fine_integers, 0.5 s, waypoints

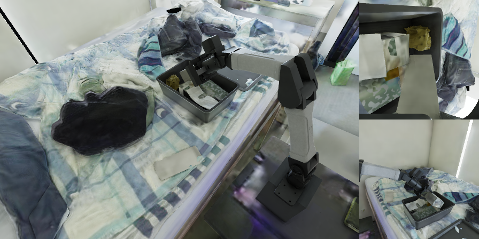R 566 -124 171, 72 -15 -67, 68 -4 74, 57. Camera 70 500 722, 48 -43 -76, -70 -71 -4
56568,-12367,17067,17823,16066,6315,5668

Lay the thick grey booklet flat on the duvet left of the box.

54865,-7890,21487,14930,16070,10178,1752
